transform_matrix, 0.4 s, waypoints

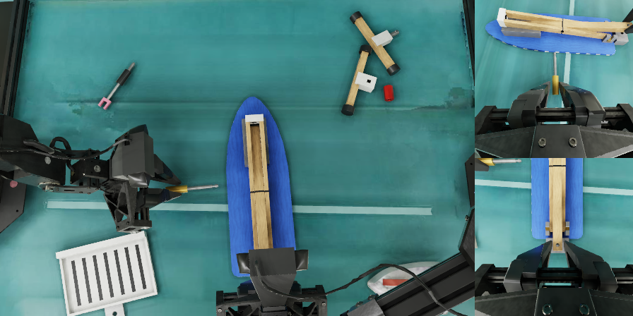R -150 -31 44, 51 3 -86, 6 -100 0, 15. L -2 120 35, 2 -72 -69, -99 -10 8, 11. Camera -164 5 799, 27 1 -96, 0 -100 -1
right matrix: 0.859 0.059 0.509 -0.150 0.050 -0.998 0.031 -0.031 0.510 -0.002 -0.860 0.044; gripper: 0.015
left matrix: 0.129 -0.991 0.021 -0.002 -0.686 -0.105 -0.720 0.120 0.716 0.079 -0.694 0.035; gripper: 0.011

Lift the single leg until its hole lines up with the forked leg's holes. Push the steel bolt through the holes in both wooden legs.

right matrix: 0.857 0.063 0.512 -0.150 0.051 -0.998 0.037 -0.031 0.513 -0.006 -0.858 0.044; gripper: 0.000
left matrix: 0.148 -0.988 -0.046 -0.014 -0.667 -0.065 -0.742 0.092 0.730 0.141 -0.669 0.031; gripper: 0.000
